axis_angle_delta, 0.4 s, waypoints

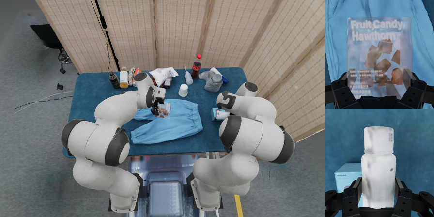R 407 -433 127, -1 3 -100, -100 3 1, 46. L 443 35 175, -4 -25 -97, -99 17 0, 71. Camera -102 9 1216, 46 0 -89, -2 -100 -1

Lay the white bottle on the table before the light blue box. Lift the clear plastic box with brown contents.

right position: -7.9 3.8 -4.1; rotation: -0.56 -0.29 0.78 2.7; gripper: 0.6
left position: 1.9 -8.9 -0.6; rotation: -0.03 0.00 1.00 10.2; gripper: 3.1
